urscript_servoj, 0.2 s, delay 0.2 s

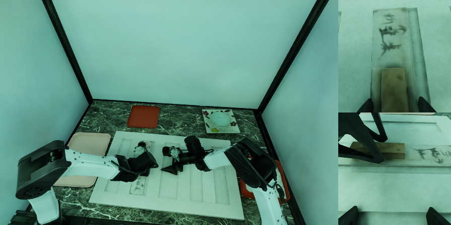R joints 43 129 65 27 -42 -28, 308 17 23, 1 89 -45, 100 -1 1, 80. L joints -57 105 54 -13 -32 -47, 283 125 36, 64 -2 -77, -4 -100 0, 54. Camera -111 -31 817, 69 5 -72, 8 -100 1
servoj([0.7507, 2.2450, 1.1273, 0.4706, -0.7326, -0.4904]) # right
rq_move(39) # right
servoj([-0.9978, 1.8405, 0.9486, -0.2354, -0.5554, -0.8206]) # left
rq_move(108) # left

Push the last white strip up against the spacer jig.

servoj([0.7799, 2.2835, 1.1663, 0.4483, -0.7008, -0.4800]) # right
rq_move(40) # right
rq_move(109) # left
